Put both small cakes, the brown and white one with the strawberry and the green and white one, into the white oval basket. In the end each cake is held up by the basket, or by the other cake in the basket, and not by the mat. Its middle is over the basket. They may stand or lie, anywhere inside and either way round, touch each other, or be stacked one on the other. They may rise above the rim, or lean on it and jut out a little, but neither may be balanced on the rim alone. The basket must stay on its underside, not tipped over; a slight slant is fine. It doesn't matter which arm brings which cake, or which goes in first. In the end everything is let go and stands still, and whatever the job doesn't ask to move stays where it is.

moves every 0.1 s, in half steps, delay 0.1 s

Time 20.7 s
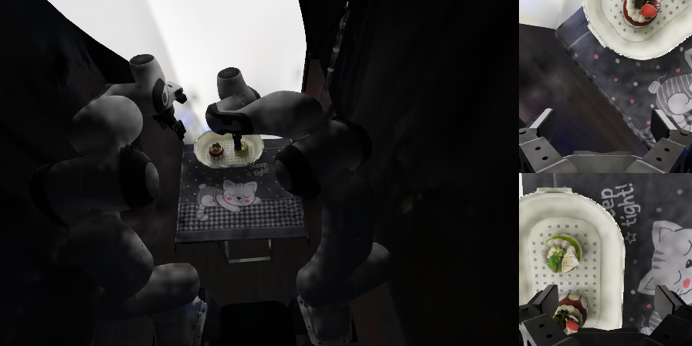C558 R473731434500600500508500400085e530626339 L410716432501600499582499442085e421617317

done
